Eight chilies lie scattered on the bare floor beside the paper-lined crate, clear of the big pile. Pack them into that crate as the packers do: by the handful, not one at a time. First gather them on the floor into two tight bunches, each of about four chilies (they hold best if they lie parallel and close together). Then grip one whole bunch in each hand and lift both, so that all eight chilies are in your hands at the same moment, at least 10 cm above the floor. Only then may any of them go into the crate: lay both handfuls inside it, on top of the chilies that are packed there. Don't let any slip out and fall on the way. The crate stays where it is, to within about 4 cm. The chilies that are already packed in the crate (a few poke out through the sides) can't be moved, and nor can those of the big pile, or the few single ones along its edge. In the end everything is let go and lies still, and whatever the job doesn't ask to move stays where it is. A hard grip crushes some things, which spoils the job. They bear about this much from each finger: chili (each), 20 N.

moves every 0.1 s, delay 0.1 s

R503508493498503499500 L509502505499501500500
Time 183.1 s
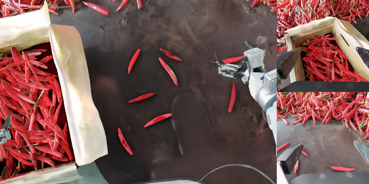C582 R571754323469555577593501537102e603691176 L410719272512560579599502484101e432676128

R506515486495506498500 L518503510497501501500
R505518481493506499500 L529502516496502501500e476504510
R504515483494506499500 L535501519497503500500e470506514
R505515485495506499500 L537503518496504500500
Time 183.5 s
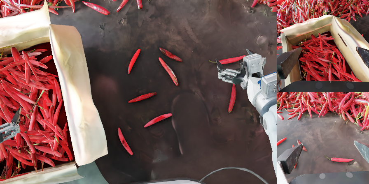C582 R574760317477562575596501528102e601691173 L418721277512565575599502483101e421675132

R504514486495506499500 L536503519496503500500
R504514486494506499500 L537506516495504502500
R503513486494506499500e500497496 L537508514494504502500e420473553
R502509491497504499500e505495498 L527504510496504501500e448483542
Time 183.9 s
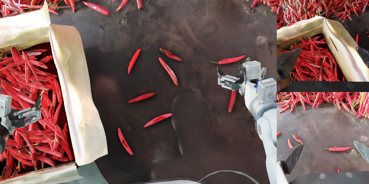C582 R577766312485568572598501519102e598691170 L431723285513570571598502481101e396669144

R501509490497503499500 L526502511497504501500
R503511489495505500500 L529504515496502500500
R503513487494506500500 L534504518496503501500
R502508492496504500500e504497500 L523503513498503502500e477499551
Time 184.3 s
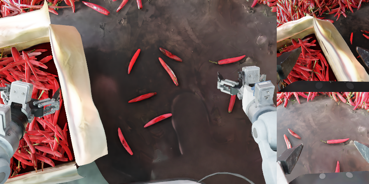C582 R578770307491573568599501513102e598691169 L442725290514574566598501478101e379668165

R501507493497504500500e508496502 L523504513498503501500e484503551
R503509490496504499500 L527508515496502501500
R502512487494505500500 L531508520496502502500
R501508492496504500500 L523504515497502501500e497507549
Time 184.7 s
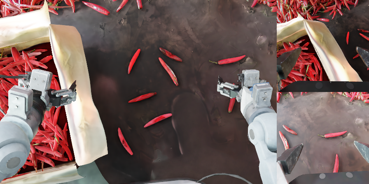C582 R580774303495577564600501506102e598690169 L452728296515577562597501475101e374671186

R502507494497504500500e508497504 L522506514497503501500e500504547
R503509492495505500500e511496505 L525510516496502502500
R504511489494505499500 L531512519496502502500
R501507493496503500500 L521507514497502501500e507503540
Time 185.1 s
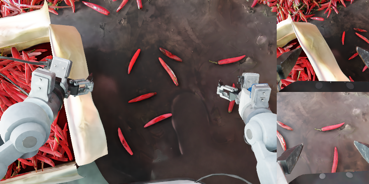C582 R582778300500581559600500499102e599690170 L462731301515581557596501473101e376676205

R501507493497504501500e508497505 L519510514497502501500e508502537
R503509492496506500500e512496508 L522514516496502502500
R504511490494505499500 L528518517495502502500
R501508494496503500500 L517512513497501502500e511499533
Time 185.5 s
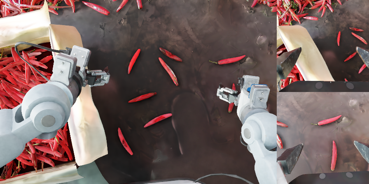C582 R583781296504584554600500492102e600690172 L472736307516584551595500470101e381679221

R502507495496504501500 L516514512497502502500e511497530
R503509493495506501500e511498509 L520519514496502502500
R504509493495506501500e515496512 L525523516495502502500
R504506495496503499500 L515516511497501502500e513497527
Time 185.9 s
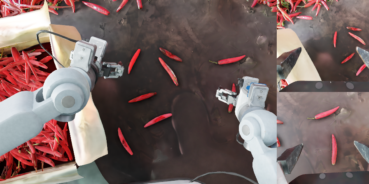C582 R584784294507587548599501485102e601691174 L480743312516587546594500467101e388681233

R502507494497503500500 L512518511497501502500e511493526
R502508494497504501500e511496508 L516524512496502502500
R503510492496504501500e516493511 L520529513495502502500
R505506496497501499500 L512521509496501502500e513494523
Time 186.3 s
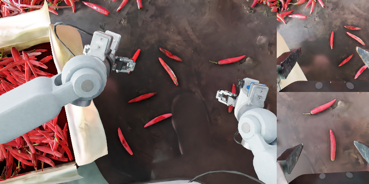C582 R585787291509590543598501480102e604690177 L487752316515590541593500464101e395681243

R502507496 L509522509497501502500e511489523
R503508495e518488508 L510527511497501502500
R503509493e523484510 L514534509496501502500
R504506494 L507522507497501502500e513492518
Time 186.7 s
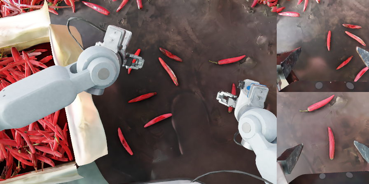C582 R586790290509590543598500479102e609687180 L493762319515592536593500463101e401680251

R502507494 L504523505497501502500e511489519
R503509494e513490507 L505528509498501503500
R504509493e516488510 L507532506497501502500
R505509494 L505533505497501502500e517496515
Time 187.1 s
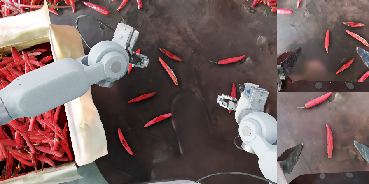C582 R586792288509590542598500479102e613684182 L497771321514594532592500461101e407679257

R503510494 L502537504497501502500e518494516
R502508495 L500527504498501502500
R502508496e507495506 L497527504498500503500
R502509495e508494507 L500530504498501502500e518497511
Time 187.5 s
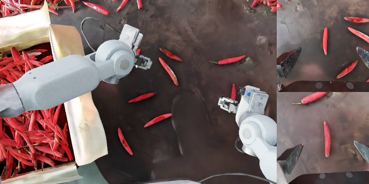C582 R587795286509590542598500479102e615683184 L498783323512595529592500460101e413678262

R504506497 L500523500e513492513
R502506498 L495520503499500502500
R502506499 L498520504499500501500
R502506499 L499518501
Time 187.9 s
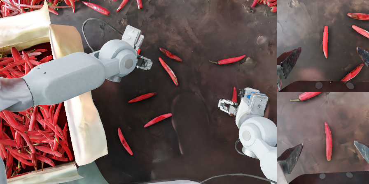C582 R588798285509590542598500480102e617682185 L499792323512596526591500458101e418677265

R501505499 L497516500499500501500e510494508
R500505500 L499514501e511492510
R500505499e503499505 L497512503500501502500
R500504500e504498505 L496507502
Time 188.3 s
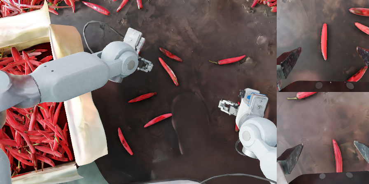C582 R588800285509590542598500479102e617682186 L498798322511596525591500458101e422677267

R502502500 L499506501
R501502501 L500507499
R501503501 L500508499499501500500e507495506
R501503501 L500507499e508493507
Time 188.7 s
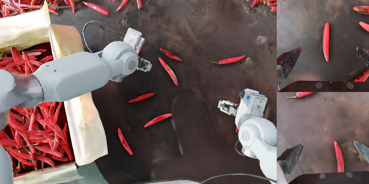C582 R589801285509590542598500480102e617682187 L498801322512596524591500458101e423677267

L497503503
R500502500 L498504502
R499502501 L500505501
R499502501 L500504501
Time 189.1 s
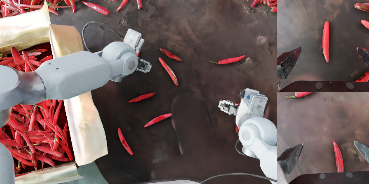C582 R589801285509590542598500480102e617682187 L498802323511596524590500457101e425675269

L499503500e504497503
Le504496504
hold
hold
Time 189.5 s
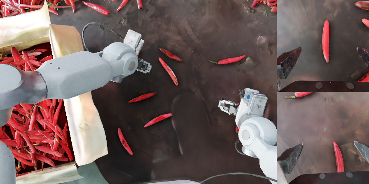C582 R589801286509590542598500480102e617683187 L498803322511596524590500457101e426675270

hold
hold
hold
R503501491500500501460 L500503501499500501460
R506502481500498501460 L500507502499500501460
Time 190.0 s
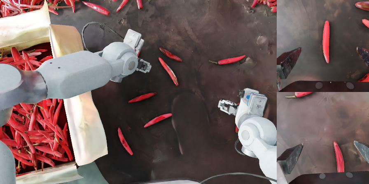C582 R588802285508590543598501479092e618681186 L498803323511597524590500457092e426675270

R511503474500497499460 L499509502500500500460
R510502477500498499466 L497510500500500500460
R507502480500498500477 L497509499500500501469
R506501487500498500488 L499506499500500501481
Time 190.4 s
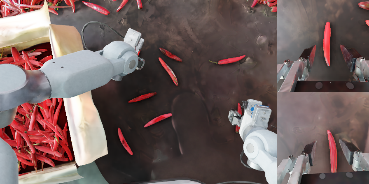C582 R592803276507590543598501483041e620677183 L498806324511597524590500457036e428676270

R506503490 L499505499500500500493
R505505493 L499505500
R505506493 L498505499
R504506494 L499504499
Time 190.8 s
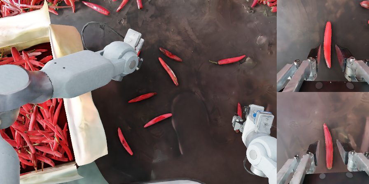C582 R593805273506590543599501484038e621675182 L498807324511597524591500457030e429676269

R502505494 L499504498
R501503495 L500503498
R500504497 L499503498
R501506498 L500503499
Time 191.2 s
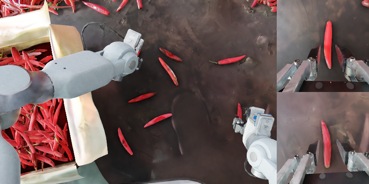C582 R594806272506590543599501484038e620675182 L498808324511597524591500457030e429677269

R501506499 L499504499e504498502
R501504500 L500503499
hold
hold
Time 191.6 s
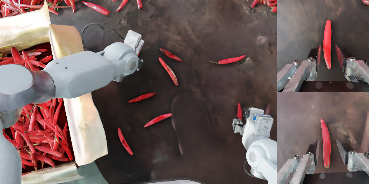C582 R594808271506590543599501484038e620676182 L498809324511597524590500457030e430676270

hold
hold
R500500500500499500500 L499501499
R500501500
R501501500 L500502500
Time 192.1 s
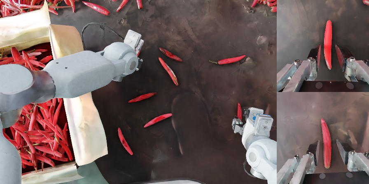C582 R594808271506590543599501484038e620676182 L497809324511597524590500457030e430676270

R501502500 L500502500
R500502500 L499503499
R500503500 L499504498
R499503500 L500504498
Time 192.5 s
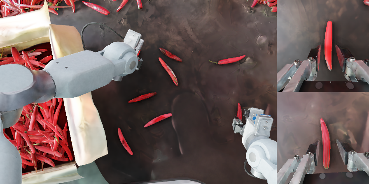C582 R594809271506590543599501484038e620677182 L497809324511597524591500457030e431676270

R499503500 L500504499
R499502500 L500504499
R499502500 L499504499
R499503500 L499503499
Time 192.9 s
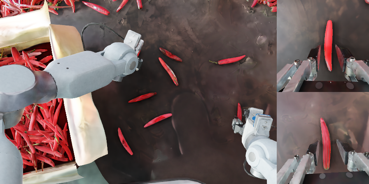C582 R594809272506590543599500484038e619677182 L497810324511597524591500457030e431677270

R499503499 L500503499
R499503499 L500503498
R499503500 L500504498
R499503500 L499504498
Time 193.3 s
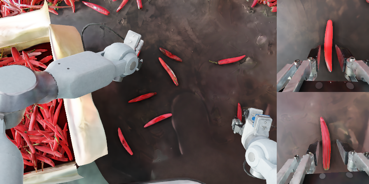C582 R594810271506590543599501484038e619678182 L497811324511597524591500457030e432677270

R499503500 L499504499
R499503499 L500504499
R500500500 L500500500
R500500500 L500500500
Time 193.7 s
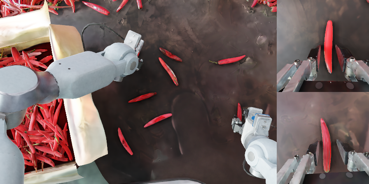C582 R594810272506590543599501484038e619678183 L498811325511596524590500457030e432678269

hold
R500499499
hold
hold
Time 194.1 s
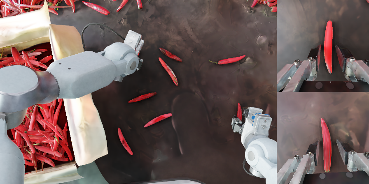C582 R594810272506590543599501484038e619678183 L498811325511597524590500457030e433678269

L500501499
L500502499
L500503500
L500500500
L500500500
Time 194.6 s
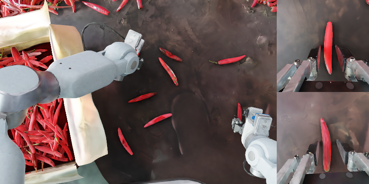C582 R594810272506590543599501485038e619678183 L498811325511597524590500457030e433678270

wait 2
R499498500501500499494 L500499500500500500494
R499497500500500499494 L499497500500500500494
R498499500500500500488 L500498500500500500488
R499500501500500500488 L500499501500500500488
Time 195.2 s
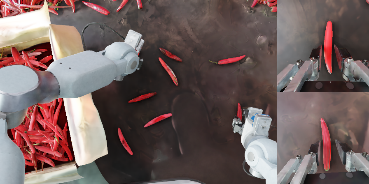C582 R594810272507590543599500485030e619678182 L498811325510597524590501457022e433678270

R500500501500500500488 L501499501500500500488
R500501501500500500488 L501499501500500500491
R500500501500500500488 L501499501500500500494
R500500500500500500490
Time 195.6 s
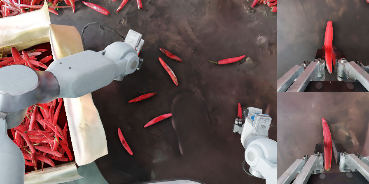C582 R594810272507590543599500485014e619678183 L498811325510597523590501457009e433677270

R500501500500500500494
hold
R499491495 L498490498
R497481490 L497480495
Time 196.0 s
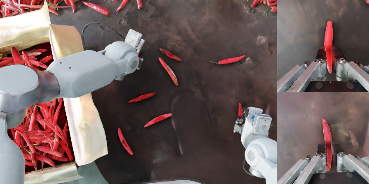C582 R594809271507590543599500485011e620677183 L497810325510597523591501458009e431676270

R489477502501497500500 L501477487500503499500
R480477517501494500500 L507481479500506499500
R477478523501494500500 L508484476500507499500
R478487527501493500500 L508490476500508499500
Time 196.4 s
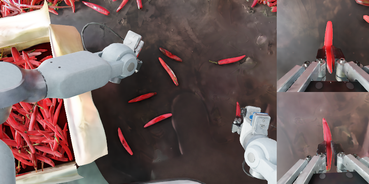C582 R588800275505590543600500490011e622675184 L498802319512597523588501453009e425673271

R477495530500491500500 L506495477500509500500
R478498533500490500500 L507497475499509500500
R486499522500494501500 L505498482499506500500
R486500521500494501500 L505499483500507500500
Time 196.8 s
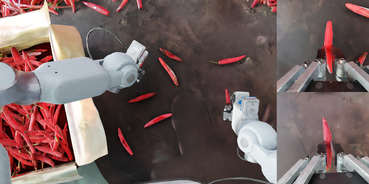C582 R580798286499590544600500502011e621679191 L500800311514597521583500444009e422671271

R482502524500492500500 L505500479500509500500
R479500531501491500500 L506501475499509500500
R479500530500490500500 L506501475500510500500
R479500530500490500500e501506534 L506500476500511500500
